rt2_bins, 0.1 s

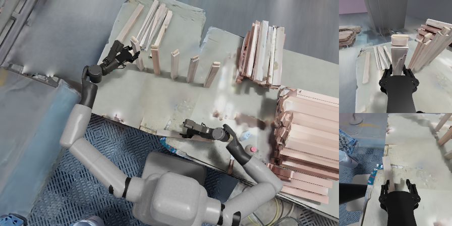R 352 27 73, 5 72 -70, 100 -4 3, 61. L 660 379 255, 81 -46 -36, -50 -87 -1, 36. Camera 125 50 1447, 21 5 -98, 26 -97 0

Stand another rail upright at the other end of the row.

0 121 117 128 128 130 141 38 128 128 128 128 128 128 255
